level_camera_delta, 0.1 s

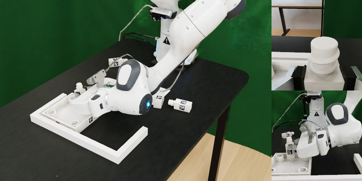R -198 689 1047, -83 19 53, 54 -1 84, 30. Camera 770, 0 55 84, 100 0 0

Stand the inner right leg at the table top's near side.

R501502497500501503470
